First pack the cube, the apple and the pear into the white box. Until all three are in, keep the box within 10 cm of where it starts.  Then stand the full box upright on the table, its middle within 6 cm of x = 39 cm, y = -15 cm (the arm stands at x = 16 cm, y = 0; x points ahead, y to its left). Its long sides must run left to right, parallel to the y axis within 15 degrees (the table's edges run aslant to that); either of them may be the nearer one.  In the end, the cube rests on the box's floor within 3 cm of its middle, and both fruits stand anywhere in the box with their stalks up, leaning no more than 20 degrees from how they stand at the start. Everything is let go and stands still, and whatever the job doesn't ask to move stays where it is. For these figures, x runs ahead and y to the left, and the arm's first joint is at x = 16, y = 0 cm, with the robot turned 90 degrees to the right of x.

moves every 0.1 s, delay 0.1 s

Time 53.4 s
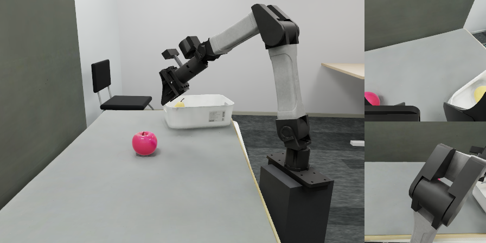C517 R484566526424561524533503594074

R499492428499508493500
R501496428498508492500
R503499432498509491500
R504500436498509491500
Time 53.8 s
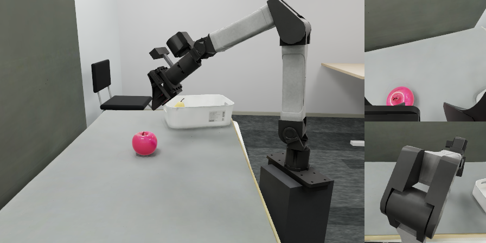C517 R478563499427564523531502595074

R503506456499509492500
R501512474500509493500
R500515495500509495500
R499520508501509495500
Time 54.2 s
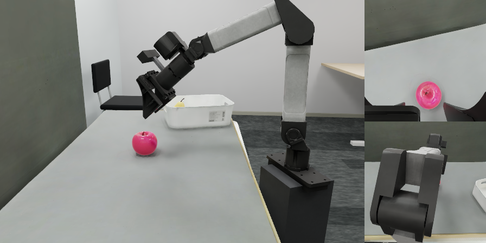C517 R474564480430568522532502595074

R500518511501507495500
R500512510501505497500
R500503509501503499500
R500500508501503500500
